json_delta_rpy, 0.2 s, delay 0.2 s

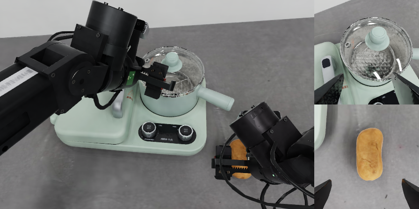R 279 -188 93, 39 -5 -92, -14 -99 0, 87. L 443 11 213, 62 -38 -68, -51 -86 1, 58. Camera 73 16 607, 59 -5 -81, -9 -100 0

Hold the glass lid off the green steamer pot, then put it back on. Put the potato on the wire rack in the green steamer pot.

{"right": {"position": {"x": -0.2, "y": 0.9, "z": -0.8}}, "left": {"position": {"x": 3.8, "y": -5.4, "z": -1.0}, "rotation": {"roll": 0.3, "pitch": 0.2, "yaw": -0.3}, "grip": 0.66}}
